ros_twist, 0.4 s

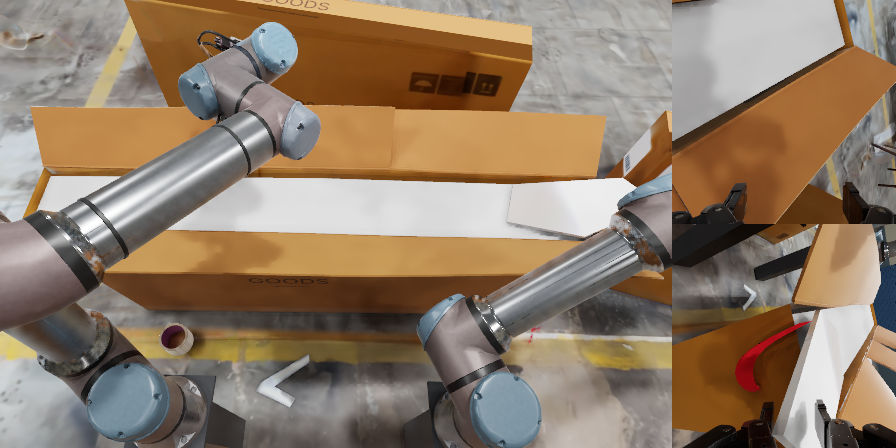R 476 -766 747, 7 86 -50, 18 49 86, 35. L 586 254 913, 33 57 -75, 32 68 66, 78. Camera -89 -29 1567, 51 1 -86, 2 -100 1

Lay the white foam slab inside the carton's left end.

right_twist: {linear: {x: 0.013, y: 0.042, z: 0.159}, angular: {x: 0.01, y: 0.00, z: -0.01}}
right_gripper: {position: 0.000}
left_twist: {linear: {x: -0.216, y: 0.176, z: -0.001}, angular: {x: -0.55, y: -0.01, z: 0.18}}
left_gripper: {position: 0.028}
